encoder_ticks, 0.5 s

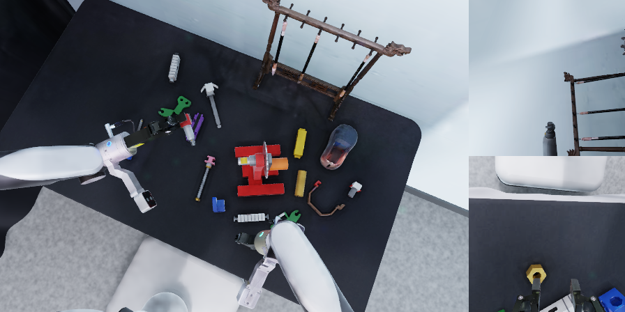R joints 75 50 -97 -99 -23 -44 56, 333 -131 58, -14 24 -96, -12 96 26, 34. L joints -68 63 105 -104 25 14 46, 493 126 315, 71 -64 28, 34 -4 -94, 23. Camera 321 -96 1029, 21 11 -97, 48 -88 0
2898,2613,943,917,1791,1544,2689,34,1271,2761,3238,865,2334,2208,2568,23

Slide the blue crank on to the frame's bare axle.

2833,2715,971,895,1994,1762,2606,35,1271,2761,3238,865,2334,2208,2568,0
